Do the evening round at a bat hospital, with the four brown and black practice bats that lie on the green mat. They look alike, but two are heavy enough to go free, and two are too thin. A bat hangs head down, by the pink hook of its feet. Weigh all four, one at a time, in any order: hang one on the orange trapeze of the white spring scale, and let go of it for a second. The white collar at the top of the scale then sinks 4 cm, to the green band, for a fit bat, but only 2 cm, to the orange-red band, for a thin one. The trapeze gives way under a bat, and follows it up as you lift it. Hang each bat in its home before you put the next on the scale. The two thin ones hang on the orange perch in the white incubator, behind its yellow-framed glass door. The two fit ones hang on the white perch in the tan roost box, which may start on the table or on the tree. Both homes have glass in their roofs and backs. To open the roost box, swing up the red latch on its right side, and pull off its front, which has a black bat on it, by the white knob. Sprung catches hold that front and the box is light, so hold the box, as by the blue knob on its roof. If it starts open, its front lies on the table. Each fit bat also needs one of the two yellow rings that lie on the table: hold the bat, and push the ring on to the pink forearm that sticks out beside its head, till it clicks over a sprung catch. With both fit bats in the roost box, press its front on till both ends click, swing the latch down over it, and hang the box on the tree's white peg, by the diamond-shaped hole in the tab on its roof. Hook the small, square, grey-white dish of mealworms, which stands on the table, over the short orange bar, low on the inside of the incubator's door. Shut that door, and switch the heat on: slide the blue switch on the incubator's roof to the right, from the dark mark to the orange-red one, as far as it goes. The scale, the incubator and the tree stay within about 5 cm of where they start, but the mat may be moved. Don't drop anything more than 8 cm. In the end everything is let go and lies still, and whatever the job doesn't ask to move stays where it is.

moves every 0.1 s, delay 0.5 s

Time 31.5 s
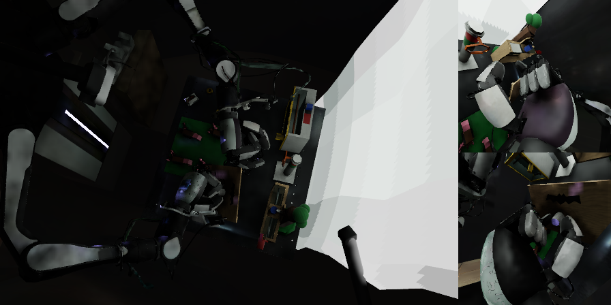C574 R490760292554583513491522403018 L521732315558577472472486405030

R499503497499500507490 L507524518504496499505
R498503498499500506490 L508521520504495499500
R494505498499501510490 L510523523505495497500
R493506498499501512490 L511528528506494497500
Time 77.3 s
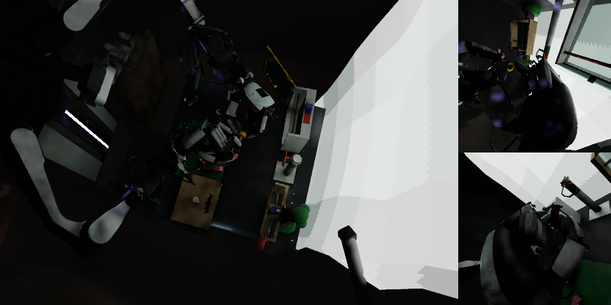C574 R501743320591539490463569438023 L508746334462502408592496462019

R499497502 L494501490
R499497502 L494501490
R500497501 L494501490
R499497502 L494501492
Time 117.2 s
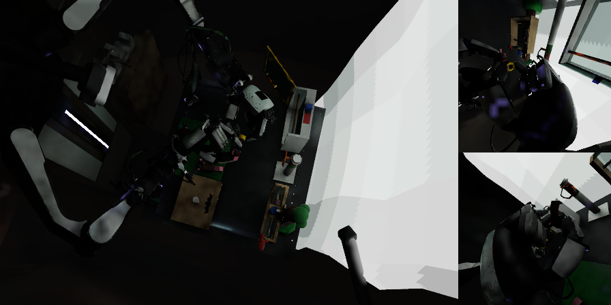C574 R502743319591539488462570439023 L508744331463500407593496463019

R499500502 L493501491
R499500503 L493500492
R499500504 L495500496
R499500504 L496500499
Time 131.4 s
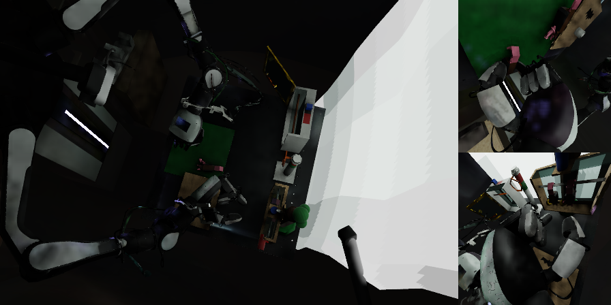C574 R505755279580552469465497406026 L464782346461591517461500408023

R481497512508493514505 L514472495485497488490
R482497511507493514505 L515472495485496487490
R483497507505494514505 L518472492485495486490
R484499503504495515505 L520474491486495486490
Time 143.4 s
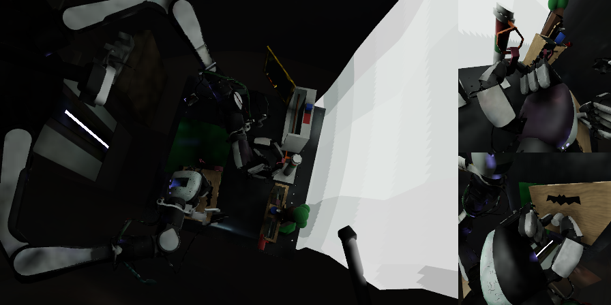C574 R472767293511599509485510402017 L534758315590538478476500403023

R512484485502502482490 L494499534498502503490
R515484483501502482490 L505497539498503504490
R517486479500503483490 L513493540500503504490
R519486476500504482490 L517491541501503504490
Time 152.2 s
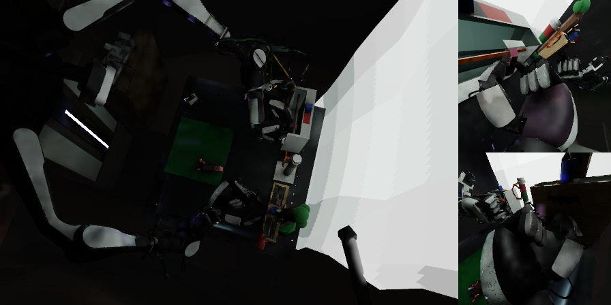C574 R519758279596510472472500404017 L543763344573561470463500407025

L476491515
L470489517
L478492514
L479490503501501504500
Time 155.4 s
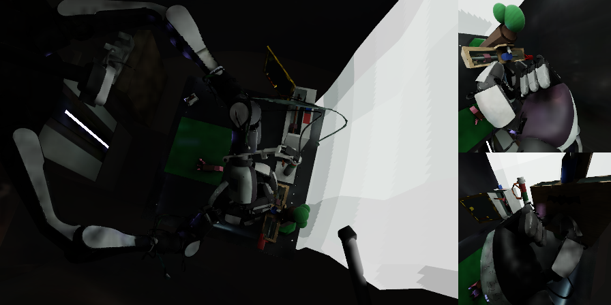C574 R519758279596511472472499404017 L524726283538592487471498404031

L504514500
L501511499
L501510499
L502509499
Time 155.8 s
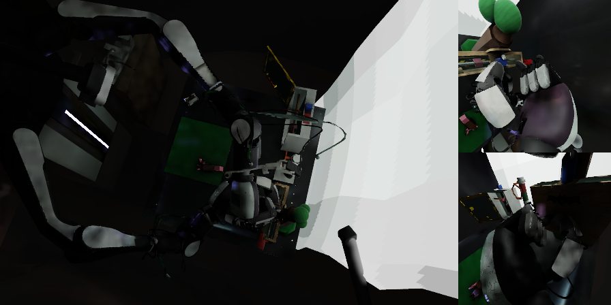C574 R519758279596511472472499404017 L525731277538592488472499404031

L503511500
L503512500
L501509500
L500506500501499501468
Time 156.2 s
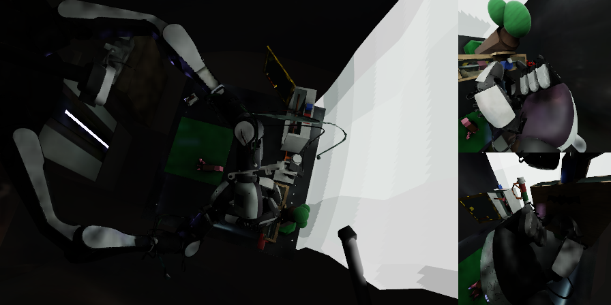C574 R519758279596511472472499404017 L527734277538592488473499404031

L499504500500499501468
L500503500500499501480
L499503500500500501485
L499504501501500501485
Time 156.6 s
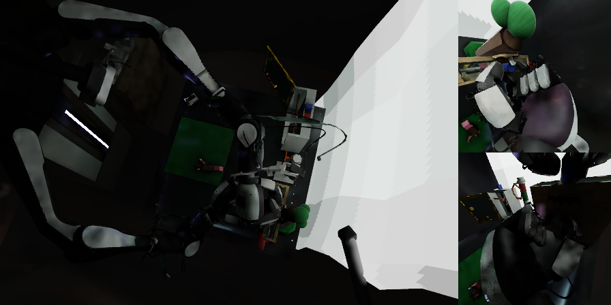C574 R519758279596511472472499404017 L528736277538592488473499404031

L498503500500500501485
L499503500
L499503500
L500503500
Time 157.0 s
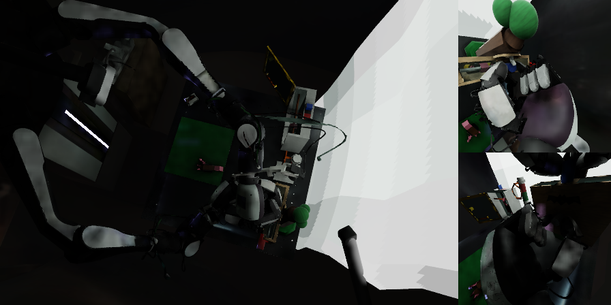C574 R519758279596511472472499404017 L528737277537592489473499404018

L500503501
L499503500
L499503500
L499503500
L499503500
L499503500
L499504500
L499503500
L499503500
L499503500
R502500499 L498503500
R504500499 L497502500
R505501499500499500490 L497502501
R506501499 L497501501
R507502499500499500490 L495502500
R507502499 L493502500
R506502499501502501490 L492503500
R505501499501504501490 L492503499501502503490
R504502498501506501490 L492503499501502503490
R504502497501506501490 L493503499501501503490
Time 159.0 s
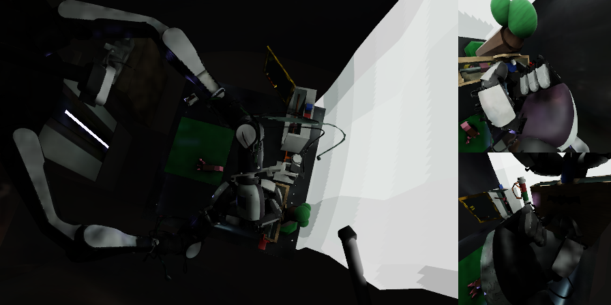C574 R520759279596510475475499403017 L529737277539592489475499403018

R503502497500505502490 L494503499500501503490
R503501496500503502490 L494503499500501504490
R500501496 L494503499500500504490
R497501497500500501490 L494503499500500503490
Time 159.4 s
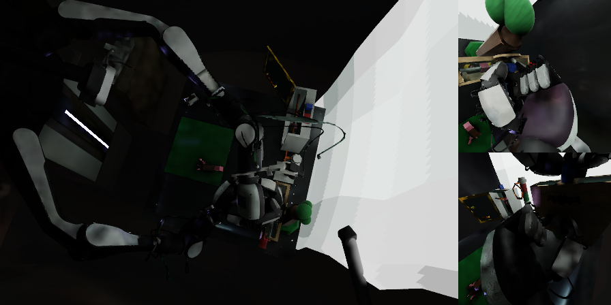C574 R521759280596509474474499403017 L529737278540591489475500403018

R495501498 L494503499500500503490
R497501498 L494503499500501503490
R498500498 L498503499500501503490
R499499498 L501503498
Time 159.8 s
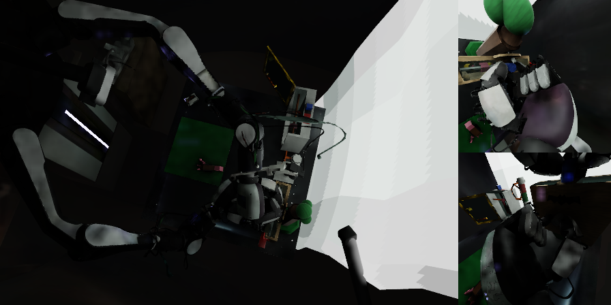C574 R521759280595509471471499404017 L529737278540591490474500403018

R500499498 L500503498
R500499498 L499502498
L498501497
L498502498
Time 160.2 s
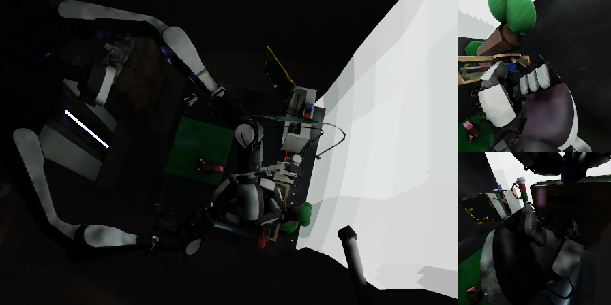C574 R520759280595510471471499404017 L529737278539591490474500403018

L498502498
L498502498
L498501498
L498501498
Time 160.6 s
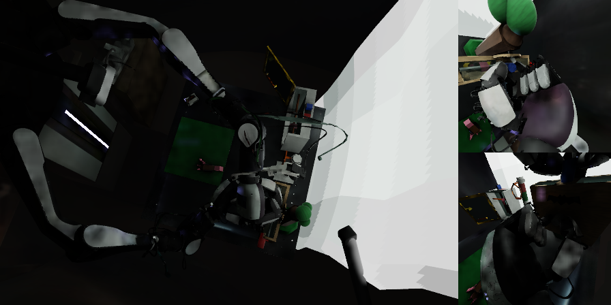C574 R520759280595510471471499404017 L529737278537592489473500404018

L498502498
L498502498
L498502498
L499501498
L499501498
L498501498
L498501499
L499501499
L500501500500500500521
L499501499500500500521
L499501499500500500515
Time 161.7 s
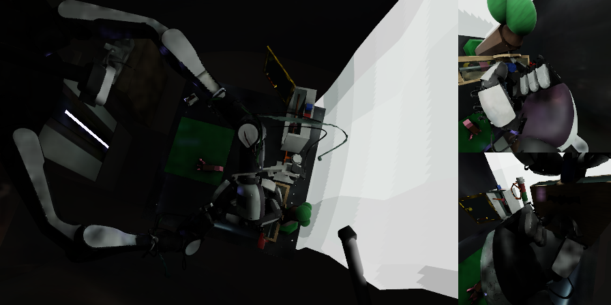C574 R520759279595510471471499404017 L529737277537592489473500404018

L500502500500500500510
L500501500500500501507
L500502501500499501506
L499502501500500500505
L500502502500500500505
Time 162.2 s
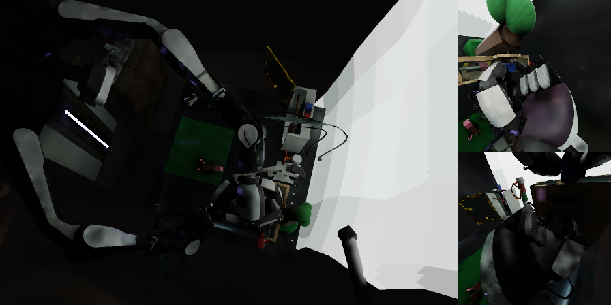C574 R520759279595510471471499404017 L529737277537592489473500404026

L497494502
L495486504
L491476506
L488467506499500500500
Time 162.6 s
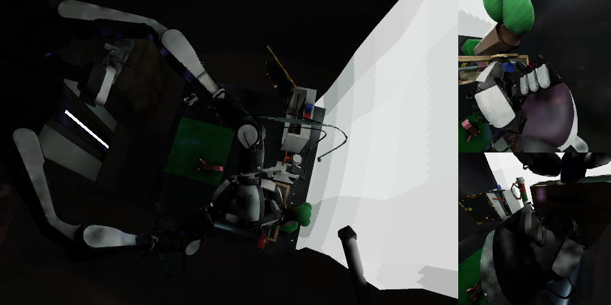C574 R520759279595510471471499404017 L528737277537592489473499404030

L484478517500499506496
L481492528501498511500
L486500531502498510500
L487506534503498510500
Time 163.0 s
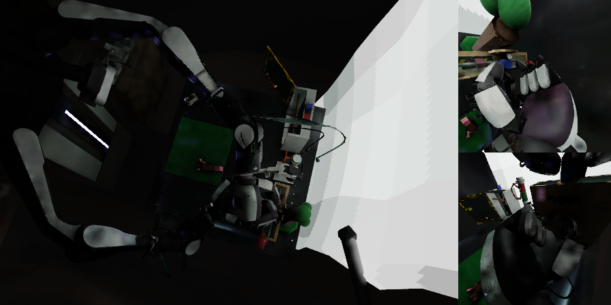C574 R520759279595510471471499404017 L526735277536593490473500404031

L484509534503497511500
L482508535502498512500
L483510535502498512500
L485513536503497513500
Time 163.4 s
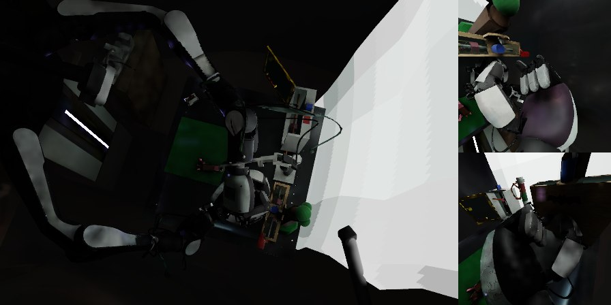C574 R520759279595510471471499404017 L519727282527596490475497403031

L487514534503497513500
L487515534503497513506
L487518535503496514506
L488518532503496513500
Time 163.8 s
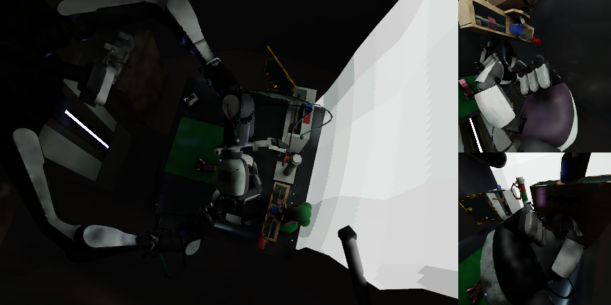C574 R520759279595510471471499404017 L511731294511599495478497402031

L490520532504497513508
L492521530504497513508
L494521528504497512507
L497514519503497508505
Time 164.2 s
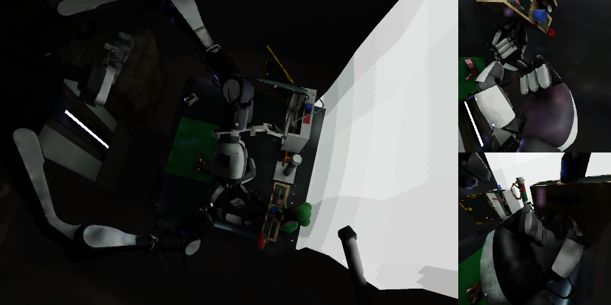C574 R520759279595510471471499404017 L505735305493600497482496402031

L498511516502498507505
L497510514501498507500
L498510514502498506500
L499509514502498505500
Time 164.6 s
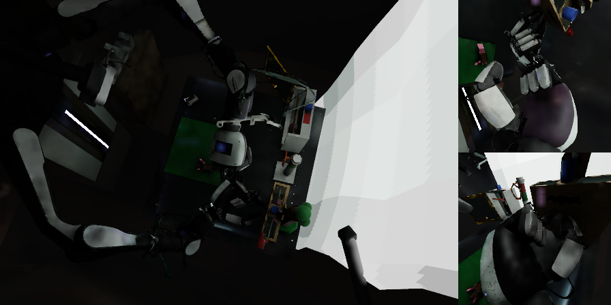C574 R520759279595510471471499404017 L500741315475597501486497401033

L499507511501498504500
L499507510501498504500
L499507510502498504500
L499507509502499504500
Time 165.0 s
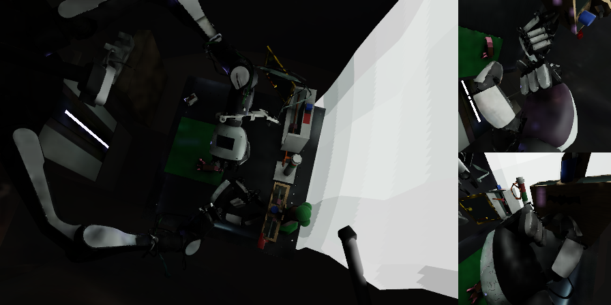C574 R520759279595510471471499404017 L498745319467594502488498401034

L499506509501499504500
L500505507
L501503505
L501502503
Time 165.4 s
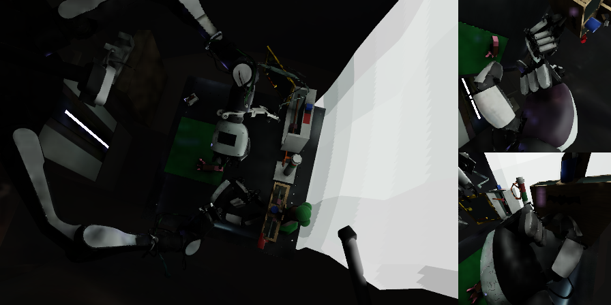C574 R520759279595510471471499404017 L498747323462592503490499401035

L501502502
L501502502
L501502502
L500502502
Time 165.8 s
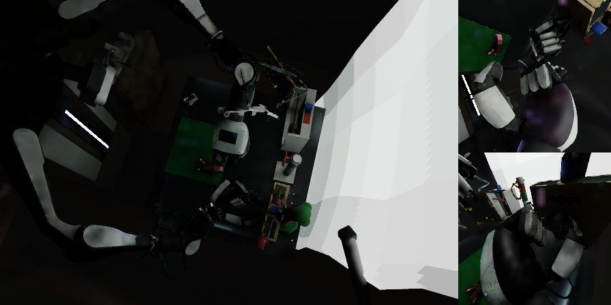C574 R520759279595510471471499404017 L497749325458591503490499400035

L500502502
L500502502
L500502502
L500502502
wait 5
R500500500500499500520
R500500500500499500520
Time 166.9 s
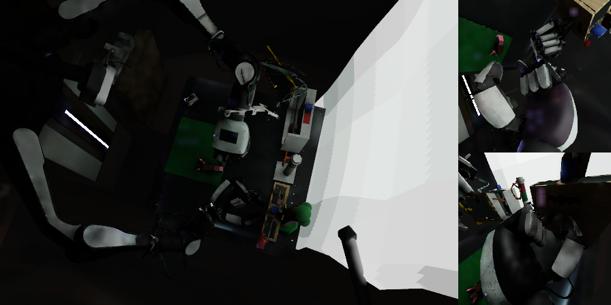C574 R520759279595510471471499404017 L497749326457590504491500400035

R500500500500500500516
R500500499500500500510
R500501500500500500507
R500500500500500500506
R490499503500500500505
R479498506500500500505
R471499506503499505500
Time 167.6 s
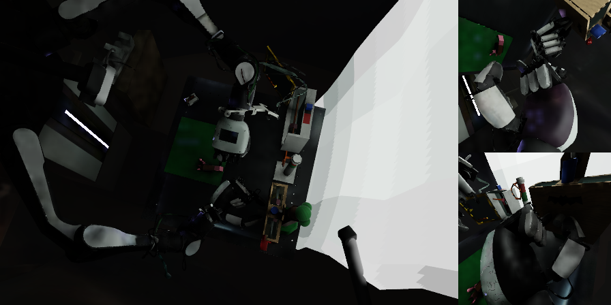C574 R520759279595511471471499404025 L497749326457590504491500400035

R468498501505500509500
R474496492508502512500
R480496486510503515500
R482495484510504516496
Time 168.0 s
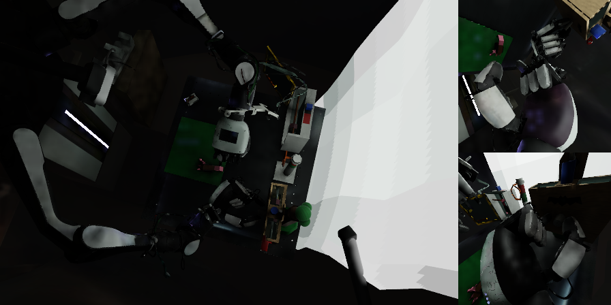C574 R518758279595510471470500404027 L497749326457590504491500400035

R481494485509504515500
R478493489510504515500
R477492491510504515500
R478491492510504514500
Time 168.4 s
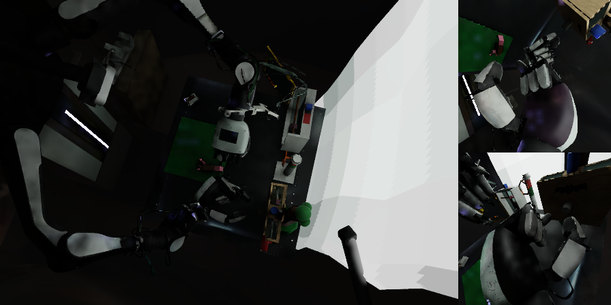C574 R508759281593526473471505405027 L497749326457590504491500400035

R479490492511504513500
R483489492510503512500 L494511492
R487488491509503511500 L489523485
R492489491507502508500 L488524486500501499500
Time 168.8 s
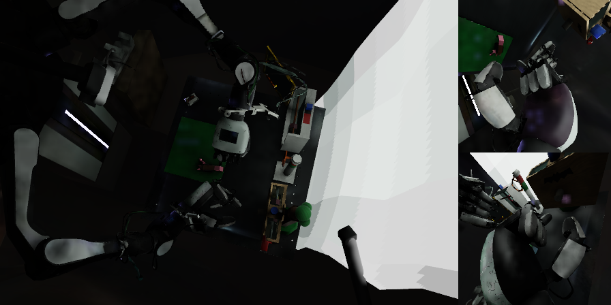C574 R500760278582552475464513408027 L497749326457590504491500400035

R495489489507502507500 L483525484500502500505
R496489489509502509500 L481527483500501501505
R498489489507502507500 L483525486501500501505
R502486483506502506500 L482526488501500501505
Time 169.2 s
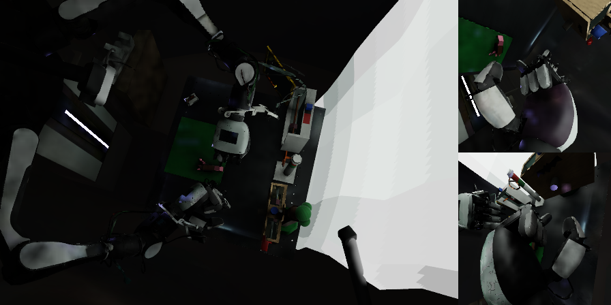C574 R493758277568571483456521413027 L497752325457590503492499400035

R504486479509503509500 L481528488500500500505
R506486479506503506500 L482526491501501500505
R510484472507504506500 L488514495501501501505
R512484467510504510500 L495503497
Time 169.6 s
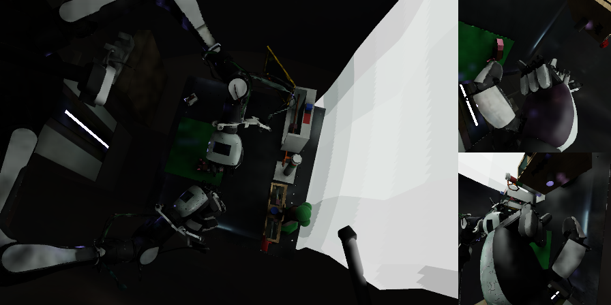C574 R490755275556582493451526417027 L492762320458591503491499400035

R512486472505503505500 L499500498
R509487470504505504500
R503490470509507510500
R504492476505505506500 L500499499
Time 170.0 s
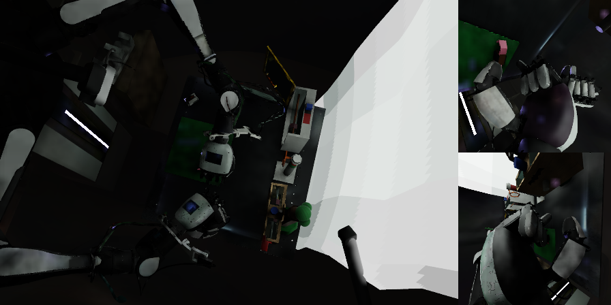C574 R490751270545589503445530422027 L486771317458591504491500400036

R504491473504507505500 L500499499
R500494473509509510500
R501493472510511510500
R502492471510512509500
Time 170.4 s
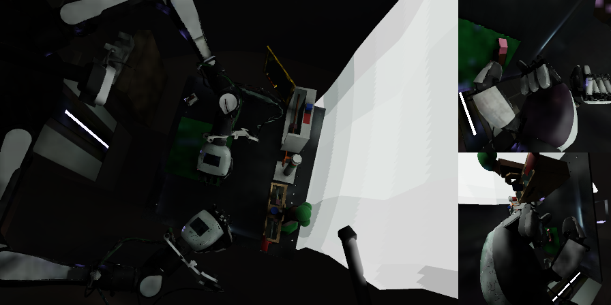C574 R492747260532594513436531430027 L485772316457590504491500400037

R503493475511511509500
R504494479512511509500
R506495484512511508500
R507496487512511508500
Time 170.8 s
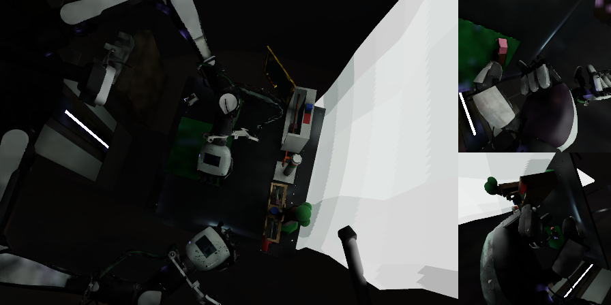C574 R492745251521595522425530441027 L485772316457590504491500400037

R509497490513511508504
R510497492513510508500
R512497496514510508500
R514497500514510507500
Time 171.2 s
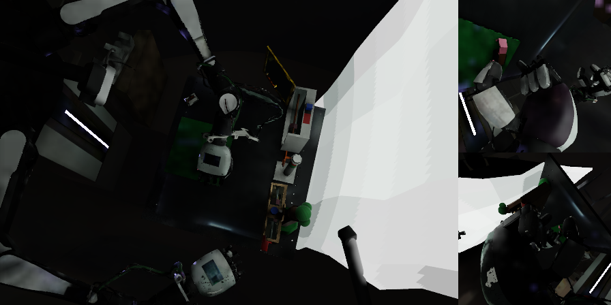C574 R492742242512592536413527460027 L485772316457590504491500400037

R516498504514510506500
R517499506514510506500
R519498508515510506500
R520498509515510506500
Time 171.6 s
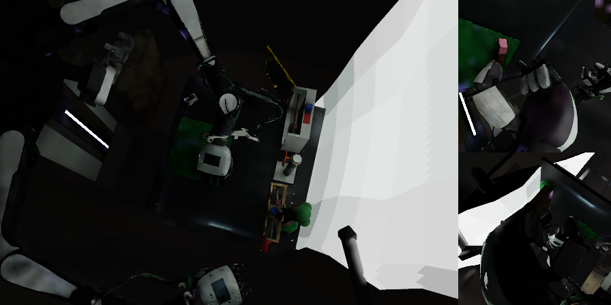C574 R494741239507584554405522479027 L485772316457590504491500400037

R522498510515510505500
R523498511515510504500
R521498510514509504500
R518499508512507503500
